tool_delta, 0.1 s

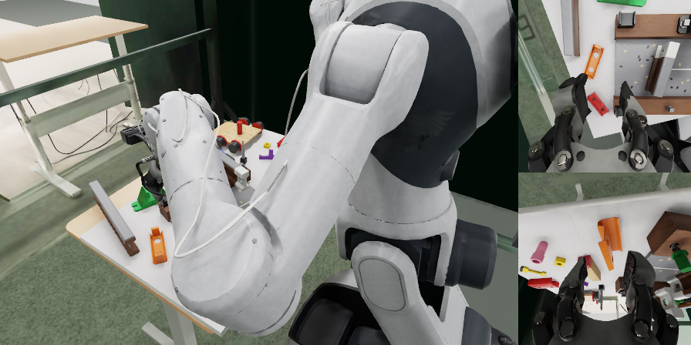R 164 623 800, -18 98 12, -62 -2 -78, 50. L -214 482 591, -33 87 37, 75 0 66, 39. Camera 698, 0 60 80, 100 0 0

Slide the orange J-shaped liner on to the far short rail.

R510500508500499492501 L500500500500500500501
